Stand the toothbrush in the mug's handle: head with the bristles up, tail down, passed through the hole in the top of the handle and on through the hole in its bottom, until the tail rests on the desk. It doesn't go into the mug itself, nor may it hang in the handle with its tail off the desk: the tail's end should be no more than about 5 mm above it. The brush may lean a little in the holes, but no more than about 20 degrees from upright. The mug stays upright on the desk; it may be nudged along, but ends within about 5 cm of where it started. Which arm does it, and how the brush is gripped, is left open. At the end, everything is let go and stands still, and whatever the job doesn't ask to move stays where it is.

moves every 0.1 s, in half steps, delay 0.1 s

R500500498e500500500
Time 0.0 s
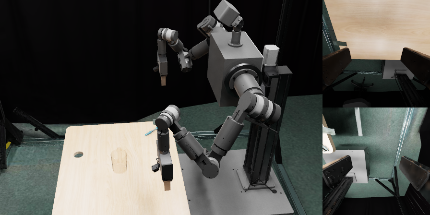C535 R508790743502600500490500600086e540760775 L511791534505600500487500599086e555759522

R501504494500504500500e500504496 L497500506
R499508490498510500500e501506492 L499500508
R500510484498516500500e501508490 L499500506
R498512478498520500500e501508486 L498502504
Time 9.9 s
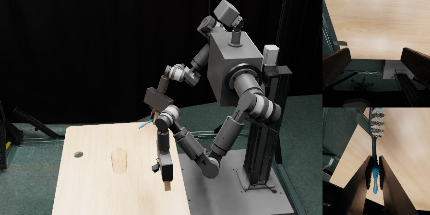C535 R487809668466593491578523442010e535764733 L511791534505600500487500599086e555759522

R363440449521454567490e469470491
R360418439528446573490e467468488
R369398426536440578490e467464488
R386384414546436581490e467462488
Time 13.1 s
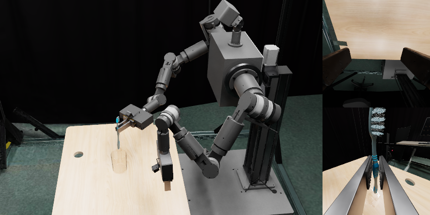C535 R454777604433507426426503567010e520744721 L511791534505600500487500599086e555759522

R502520500e518526500
R502528500
R502530498
R502518498
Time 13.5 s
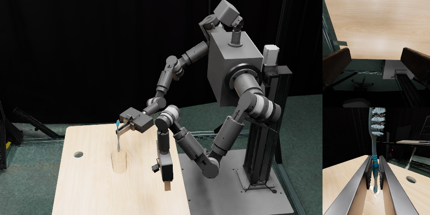C535 R454782604433507426426504567010e523747720 L511791534505600500487500599086e555759522

R502516498
R500520498
R502522498
R500520498e515514492
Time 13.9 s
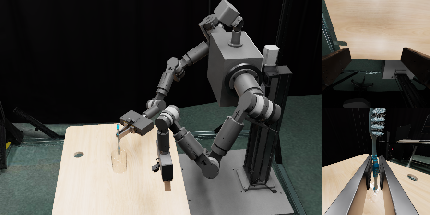C535 R454786604433507426426503567010e525749718 L511791534505600500487500599086e555759522

R500518498e515514492
R502518498
R502516498
R502514498
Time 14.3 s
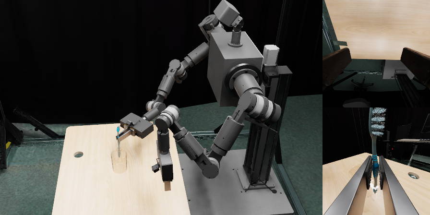C535 R454790604433507426426503567010e527750716 L511791534505600500487500599086e555759522

R500512500
R500510500
R502508498
R502508498
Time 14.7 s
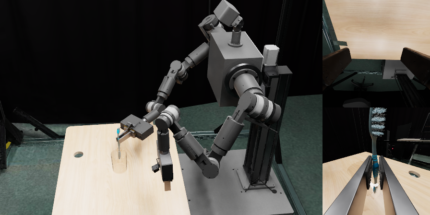C535 R454792604433507426426503567010e528751714 L511791534505600500487500599086e555759522

R500508500
R500508500
R502508498
R502506498
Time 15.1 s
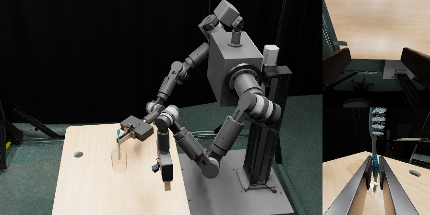C535 R454793604433507426426503567010e529751713 L511791534505600500487500599086e555759522

R500506500
R500506500
R500506500
R500504498
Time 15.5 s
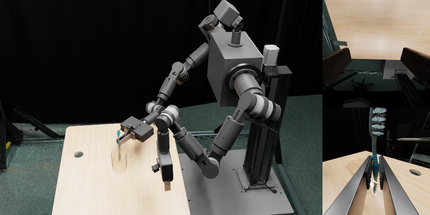C535 R454795604433507426426503567010e530752712 L511791534505600500487500599086e555759522

R500504498
R502504498
R502506500
R500506500
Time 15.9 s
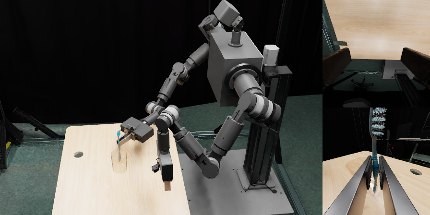C535 R454795604433507426426503567010e531752711 L511791534505600500487500599086e555759522

R500504500
R502504500
R502504500
hold
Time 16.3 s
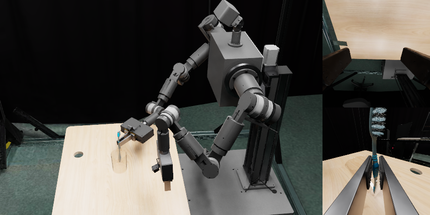C535 R454796604433507426426503567010e532752710 L511791534505600500487500599086e555759522

hold
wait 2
R500502500500500500514
R500500500500500500513
R500500498500500500505
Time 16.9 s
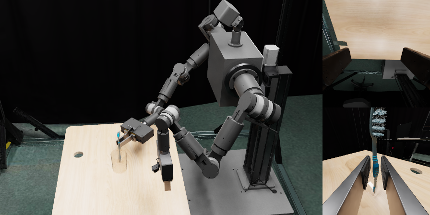C535 R454797604433507426426503567023e532752710 L511791534505600500487500599086e555759522

hold
hold
hold
R507496509
R514492518
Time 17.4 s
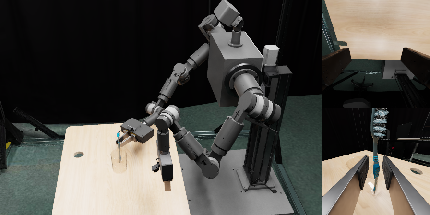C535 R455796603434507425425503566023e532752711 L511791534505600500487500599086e555759522

R506494517
R506494515
R514490518
R514490522
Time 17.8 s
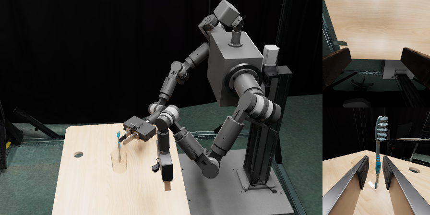C535 R458794607434507425425503566023e529753718 L511791534505600500487500599086e555759522

R506496515
R507494513
R512488515
R514486520
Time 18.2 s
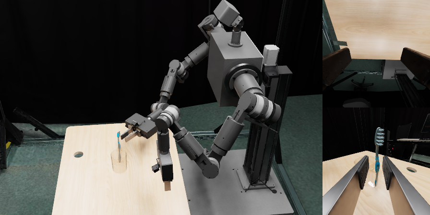C535 R460792610434507425425503567023e527754725 L511791534505600500487500599086e555759522

R514488520
R514488520
R508490515
R505486511
